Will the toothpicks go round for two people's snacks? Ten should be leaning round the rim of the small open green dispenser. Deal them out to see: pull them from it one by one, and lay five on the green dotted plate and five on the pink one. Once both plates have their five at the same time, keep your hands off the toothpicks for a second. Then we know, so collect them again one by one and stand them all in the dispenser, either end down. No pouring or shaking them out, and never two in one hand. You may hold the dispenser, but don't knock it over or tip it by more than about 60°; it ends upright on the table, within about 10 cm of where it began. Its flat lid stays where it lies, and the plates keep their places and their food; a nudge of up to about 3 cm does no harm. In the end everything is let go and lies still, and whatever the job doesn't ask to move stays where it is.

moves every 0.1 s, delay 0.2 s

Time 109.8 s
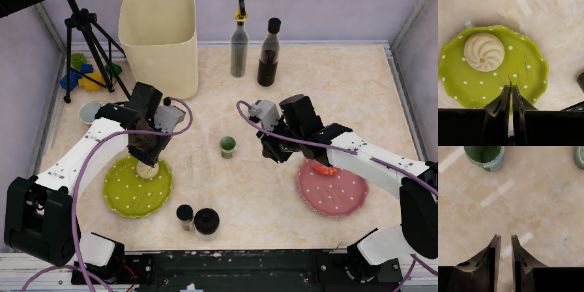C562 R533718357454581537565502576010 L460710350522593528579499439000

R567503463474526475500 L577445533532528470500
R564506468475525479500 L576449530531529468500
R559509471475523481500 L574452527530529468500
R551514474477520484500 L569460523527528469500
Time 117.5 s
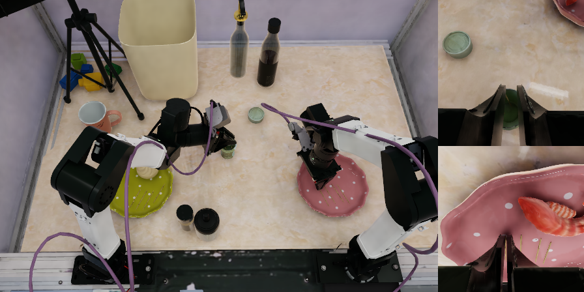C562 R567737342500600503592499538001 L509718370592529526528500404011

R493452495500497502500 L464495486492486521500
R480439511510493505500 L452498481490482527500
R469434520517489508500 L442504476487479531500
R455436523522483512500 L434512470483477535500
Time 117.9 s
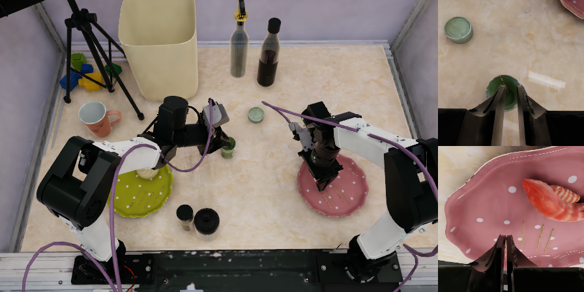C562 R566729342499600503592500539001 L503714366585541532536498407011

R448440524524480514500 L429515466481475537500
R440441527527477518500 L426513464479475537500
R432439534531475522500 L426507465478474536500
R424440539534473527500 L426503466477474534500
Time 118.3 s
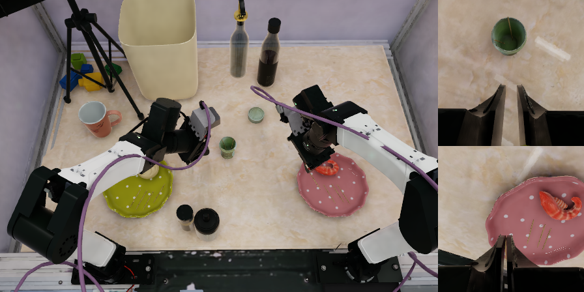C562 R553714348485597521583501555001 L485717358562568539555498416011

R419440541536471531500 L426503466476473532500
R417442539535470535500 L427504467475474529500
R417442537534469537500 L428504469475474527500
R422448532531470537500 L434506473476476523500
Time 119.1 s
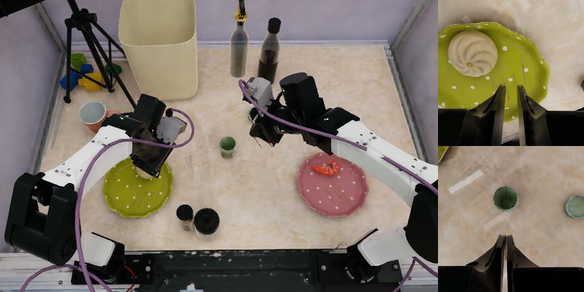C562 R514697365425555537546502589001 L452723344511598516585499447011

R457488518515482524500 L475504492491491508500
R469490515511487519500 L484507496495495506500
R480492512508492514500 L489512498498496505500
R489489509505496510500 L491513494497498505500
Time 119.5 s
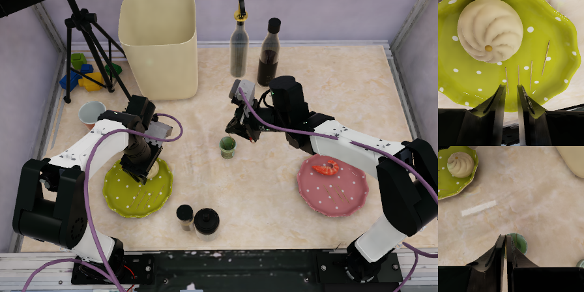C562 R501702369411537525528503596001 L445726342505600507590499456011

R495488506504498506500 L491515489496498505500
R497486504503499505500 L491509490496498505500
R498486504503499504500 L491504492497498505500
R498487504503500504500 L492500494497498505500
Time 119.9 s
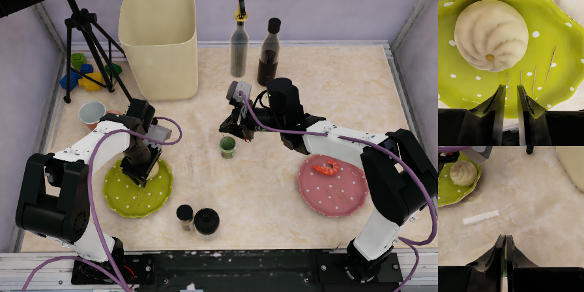C562 R499703370408533523525502597001 L445731341504600505590498456011

R498487504503500504500 L492499494497498505500
R499487505503500504500 L492499493497498505500
R499488504502500503500 L492499493497498505500
R499489504502500503500 L493498493497498504500
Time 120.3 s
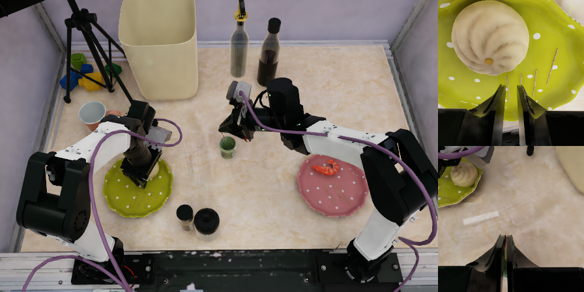C562 R498703370408532523525502597001 L445731342504600506590499456011

R499491503 L495498494498499503500
R498491502 L496499495
R498493502 L498499496
R499494501 L499499498
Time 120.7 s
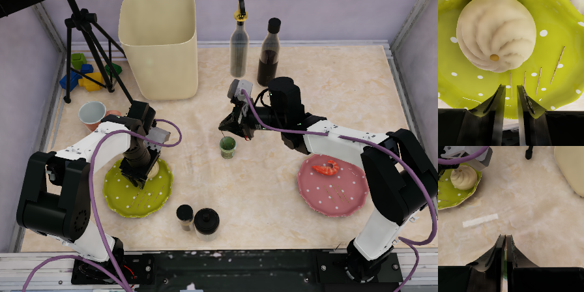C562 R498702371407530523525502597001 L443731341500600505590502457011

R499494501
R499495501
R499495501
R499495501
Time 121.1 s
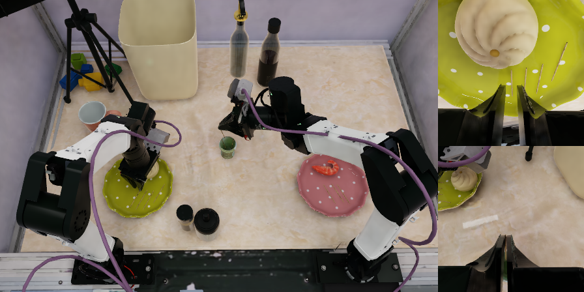C562 R498701371407530523525502597001 L443731340500600503590502457011

R500496501
R500497500
hold
hold
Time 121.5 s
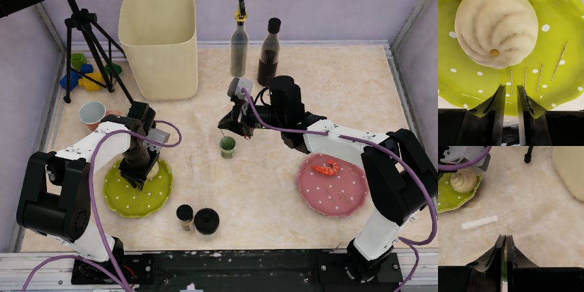C562 R498701371407529523525501597001 L443731340500600503590502457011

R500501501502500501500 L501504503501500499500
R499504502504500502500 L501509506503499498500
R500514502504500502500 L501514505
R501527501503500501500 L502518504502500499500
R503543498 L502517502500500499500
R504554498498500498500 L503515502
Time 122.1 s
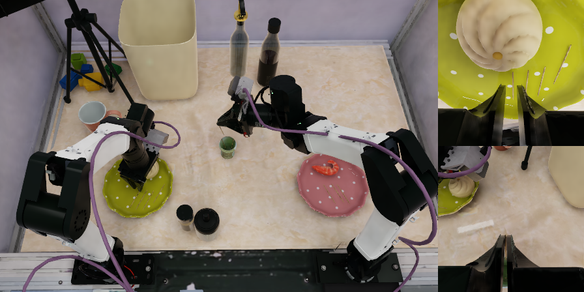C562 R497699372406525525525498597001 L442733340500600504591502458011

R505555497496500497500 L502512500
R506548496496500497500 L502508499499501499500
R506537496497500498500 L502506500
R505531495497500498500 L502505500
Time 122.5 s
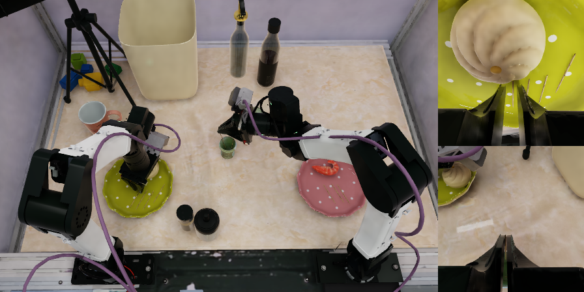C562 R498711372407526525525499597001 L442736340500600504591502458011

R505526495497500498500 L502505501
R504524495497500497500 L502505501
R504522495496500497500 L502505500
R504522495496500497500 L502503500
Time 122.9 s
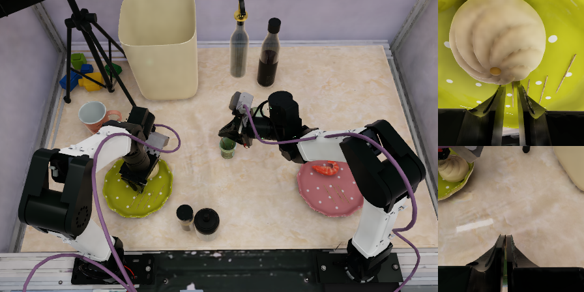C562 R498713372407526525525498597001 L442736340500600504591502458011

R504522495496500497500 L502502500
R504522495496500497500 L502502500
R504521495496500497500 L502502500
R503515496497500498500 L502502500
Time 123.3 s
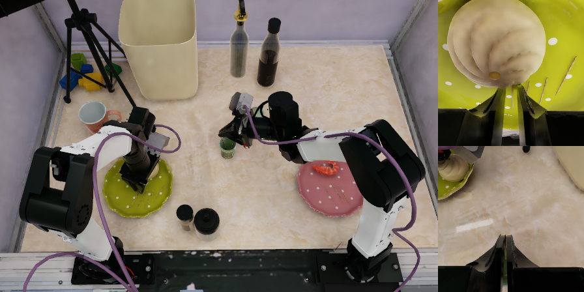C562 R498715372407527524525499597001 L442736340500600504591502458011

R502505499 L501502500
L502502500
R500498501 L502502500
R500498500 L502502500
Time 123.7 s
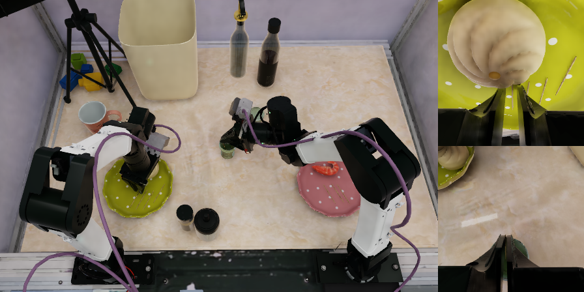C562 R499719371407529524525502597001 L442736340500600504591502458011

R499498500 L501502500
L501502500
L502502500
L502502500
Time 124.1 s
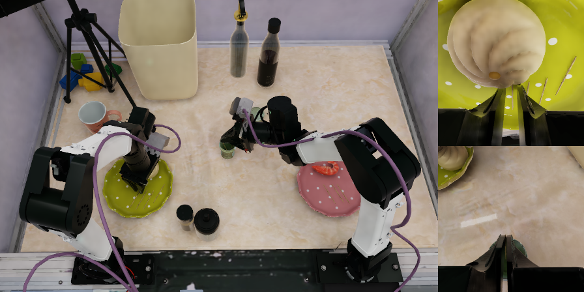C562 R499719371407529524525502597001 L442736340500600504591502458011

R500499499501499500514 L502502500500500500489
R500499499501499500510 L501502500500500500489
R500499500501499500509 L500502501500500501495
L497502502
L497502502
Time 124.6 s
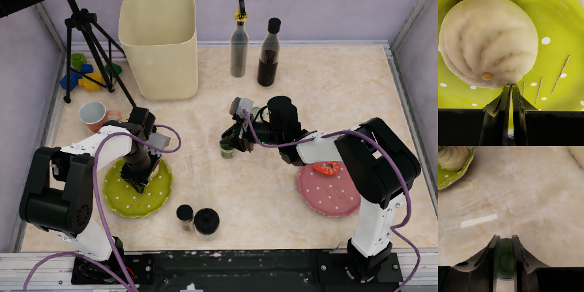C562 R499719371407529523525502597012 L443736340502600503591499458001

L496502502
L496502502
L496502502
R500493501501501501500 L497502502
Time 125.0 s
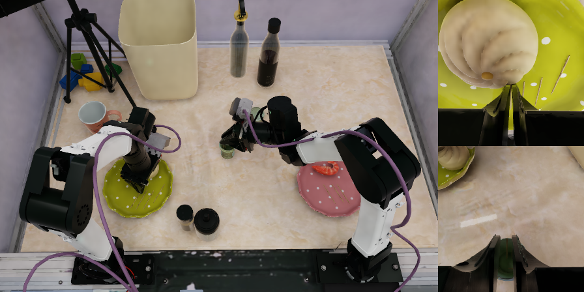C562 R499719371407529523524501597012 L443736340502600503591499458001

R499487501502501502500 L497502502
R505489499500503497500 L495493497499500503500
R511491496497505493500 L494485492496500503500
R522493492494509487500 L499468494498501502500
R531496489492512483500 L504451498501503501500
R542502484490516477500 L517439512510507497500
R551509479487519473500 L528433521517510493500
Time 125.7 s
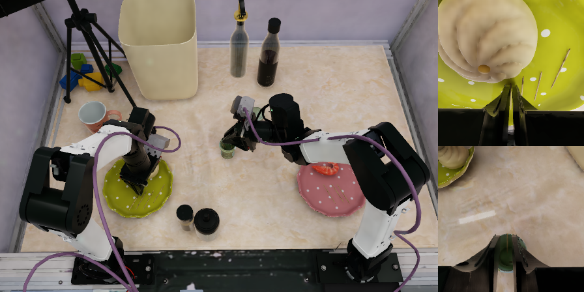C562 R503714370410535527529500596012 L443733338502600499591498458001

R560515473484522469500 L541435524522515489500
R566519469481523467500 L549438525524518486500
R571522466479524466500 L559440528527522482500
R574521464477525466500 L566438532530524478500
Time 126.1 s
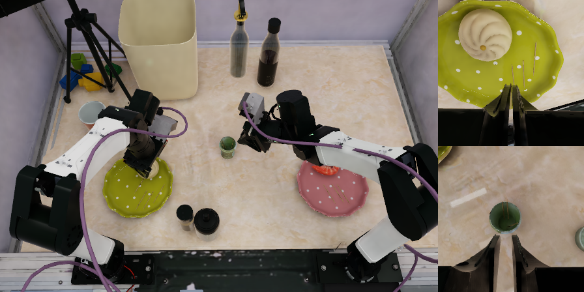C562 R516712365425554538545500589012 L453717346512598517585499448001

R574517465476525467500 L572440538534526473500
R573510466476526469500 L577440541536527469500
R572507468476526472500 L579442541535528467500
R572507468475526473500 L579443538534529465500
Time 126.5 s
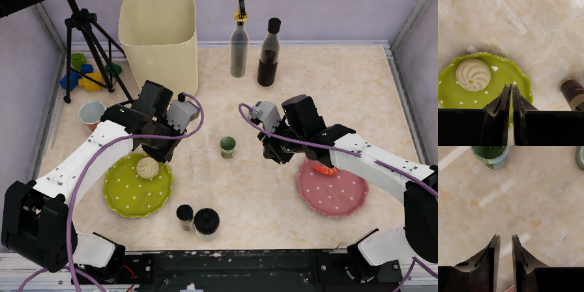C562 R534716357452579537561501579012 L471706353537587534571497430001

R568508470475525476500 L575450533531528465500
R564508471475524478500 L572458529528528465500
R558513474476522481500 L566470526524526468500
R554517475476520483500 L561476524521524469500
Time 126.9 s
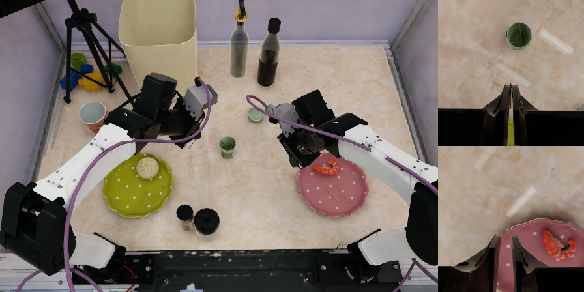C562 R552717351476593528577501563012 L490696363569561540552498414001

R547518477478517485500 L551484520518520473500
R540515480481515488500 L543488517515517476500
R529511486486511491500 L530492513510512482500
R522507491490509493500 L521494510507508487500
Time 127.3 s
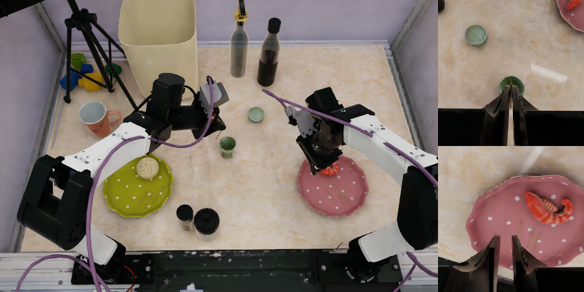C562 R565723347491599512587502549012 L505700370587539531534498406001

R513510494494506494500 L512490505505504492500
R508515496496504495500 L507489502503502495500
R507517493496503495500 L505487501503501496500
R507519489494502495500 L504488501502500497500
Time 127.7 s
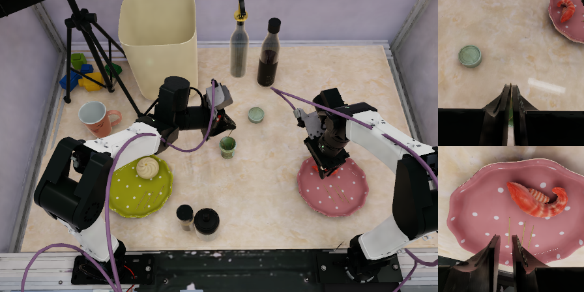C562 R569726347494600507590502544012 L509703372591532526528499404001

R507515488494502495500 L503489501502500497500
R507509490495502495500 L503489501501500497500
R506505492496502496500 L502489501501500497500
R506503492497502496500 L503489501501500497500
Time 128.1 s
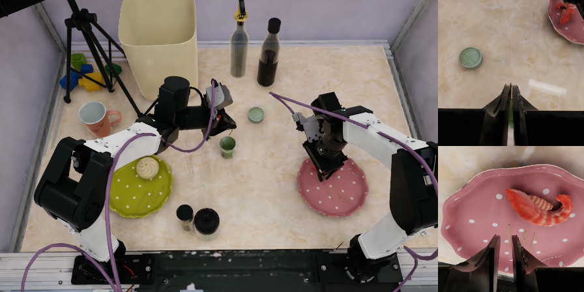C562 R569730346494600505590503544012 L509703372591532526528499404001

R506503491496502496500 L503490501502500497500
R506503491496502496500 L502491501
R506503491496502496500 L501492501
R505502491496502497500 L500494501
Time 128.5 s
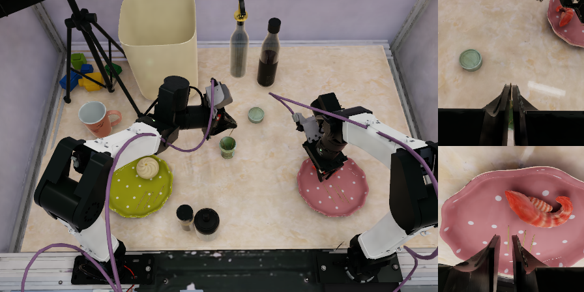C562 R570731346495600506590502544012 L510701372592530526528499404001

R504502492496502498500 L500496500
R502500494497501498500 L500497500
R501500496 L500497500
L499497500
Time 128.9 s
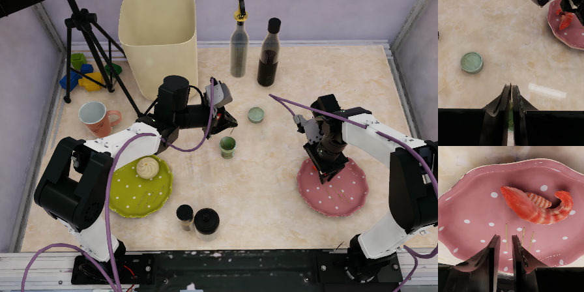C562 R571731345498600504591501542012 L510701372592529526528499404001

L499497500
L500497500
L500497499
hold
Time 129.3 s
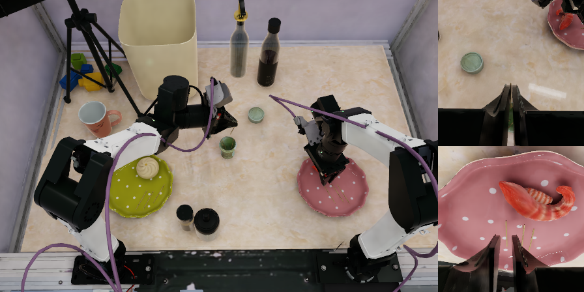C562 R571731344499600502591500541012 L510700372592529527528499404001

hold
hold
hold
L500502500
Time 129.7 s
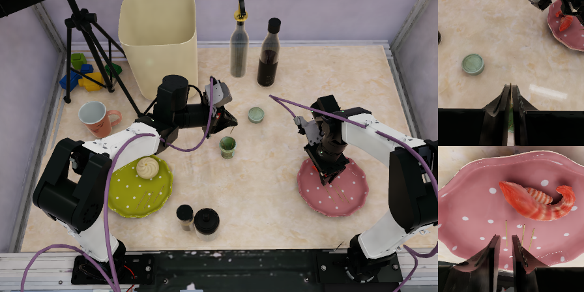C562 R571731344499600502591500541012 L510700372592528527528500404001

L500502500
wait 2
L499502500
hold
R499504503502500501500 L500505501501500500500
R499509505503501502500 L501508502502500499500
R499514504503500501500 L500518502
R499518503 L500528503503500499500
R499517502501500501500 L500537503
R499514501 L499544502500501500500
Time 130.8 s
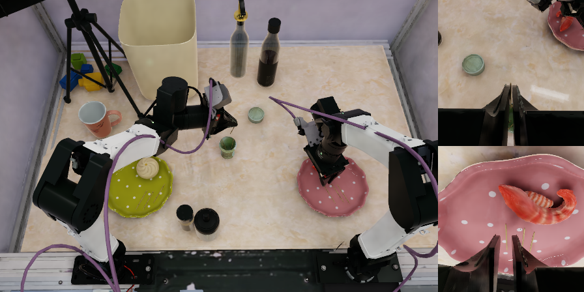C562 R571734343498600503591500541012 L510701372592527527528501404001

R499509502 L499539501
R499506501501500501500 L498532501500500500500
R499504502 L498523502500500500500
R500504501 L498519502
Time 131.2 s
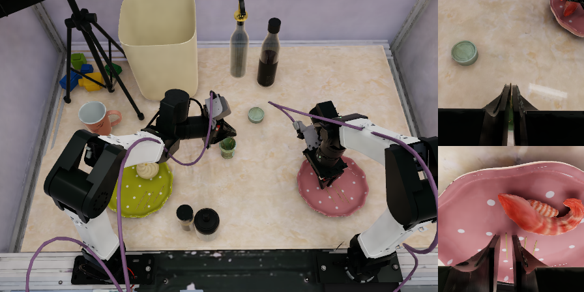C562 R571736343499600503591500541012 L509714371592529526528499404001

R500503501 L499514502
R500504501 L499513501
R500503501 L499511501
R500503501 L499510501
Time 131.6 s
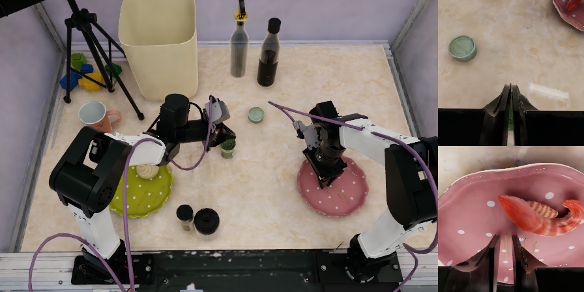C562 R571736343499600503591500541012 L509716371592528527528500404001

R500503501 L499511500
R500503501 L499511500
R500502500 L498510500
R500502500 L499506500
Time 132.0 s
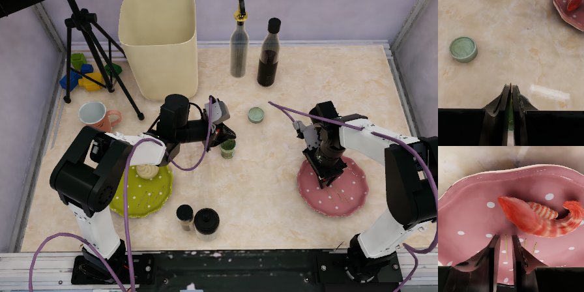C562 R571736343498600503591500541012 L509717371592528526528500404001

R500502500
R500502500
R500502500
R500502500
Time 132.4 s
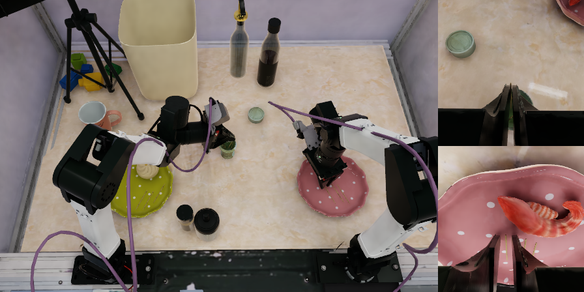C562 R571736343498600503591500541012 L509718371592528526528499404001

R500502500
R500502500500500500489 L500500500500500501514
R500502500500500500489 L500500500500500501510
R498502500499500501495 L500500500500500501509
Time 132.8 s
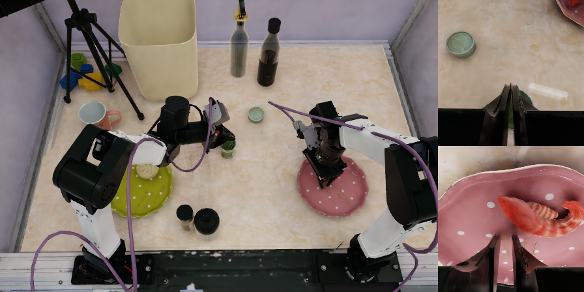C562 R572736344499600503591499541006 L509718372592528526528499404001

R497502499
R497502499
R497502499
R497502499
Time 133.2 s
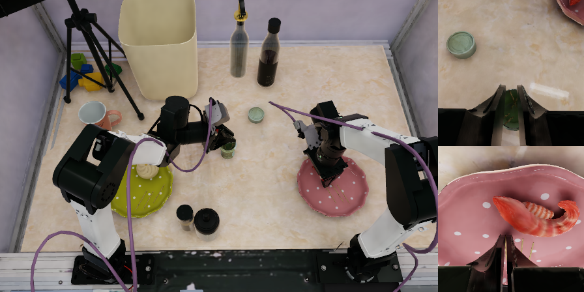C562 R572736344499600504591499541001 L509718372592528526527500404011

R497502499
R497502499 L500492502501500499500
R497502499 L501485502503500498500
R498494494497500501500 L495487499500497503500
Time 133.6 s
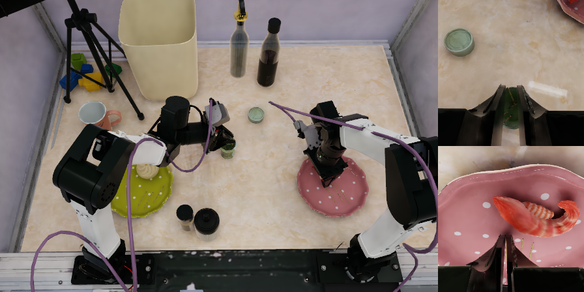C562 R572736344499600504591499541001 L509719371592530526527499404011

R499485489495500500500 L488489496497494507500
R495470491497499501500 L477490492495490514500
R492455495499497502500 L467492489494486519500
R481443509508494505500 L456498482491482525500
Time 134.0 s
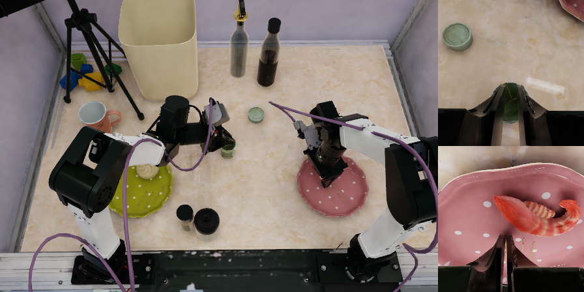C562 R572736342499600500591501541001 L506717370590535527530497405011

R472438517514491507500 L449504476488479529500
R460440518518487510500 L442509470484477532500
R454443519520484512500 L438513465481475534500
R446444522523481515500 L434513463479474535500
